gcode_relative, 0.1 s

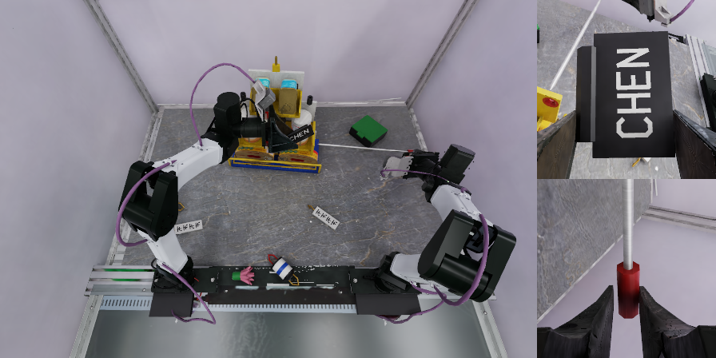R 374 -435 153, 87 14 -48, 49 -6 87, 15. L 358 -30 266, 4 -100 -4, -94 -5 34, 64. Camera -108 16 857, 49 3 -87, 1 -100 -3

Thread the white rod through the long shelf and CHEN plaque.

T1 G91 G1 X-0.3 Y0.3 Z-0.6 A0.1 B0.1 C0.1 S0.0
T2 G91 G1 X0.0 Y0.0 Z0.0 A0.0 B0.0 C0.0 S22.7
